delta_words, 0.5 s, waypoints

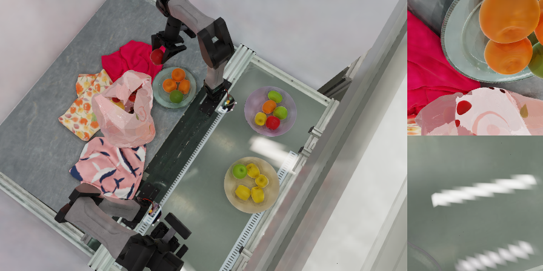R -143 852 -260, 18 97 -19, 74 -26 -62, 74. L -190 876 502, -34 84 -43, 67 -11 -74, 59. Camera 1053, 0 98 19, 100 0 0

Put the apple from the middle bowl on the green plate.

R right 0 L left 1 down 83 away 18 tipnear 4 ccw 10 tipright 8 close 8
